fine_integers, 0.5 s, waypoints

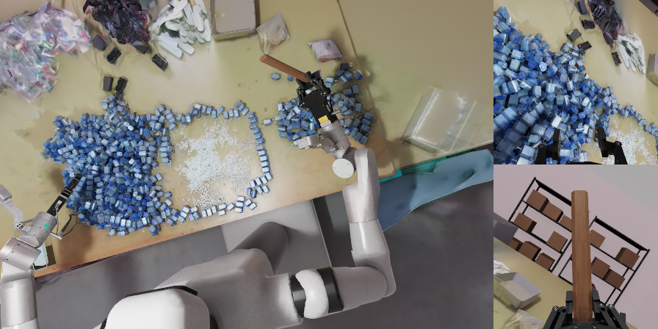R 473 -347 251, 95 18 27, 1 -83 56, 24. L 418 415 237, 68 -27 -68, 18 -84 51, 48. Camera 221 -302 1116, 10 19 -98, -28 -94 -21
47337,-34659,25105,15850,6773,22143,2393,41767,41515,23713,24863,5108,9331,4838

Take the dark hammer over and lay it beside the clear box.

46521,-27871,25896,13623,9872,22609,0,42375,34313,24503,23416,3358,8152,4967
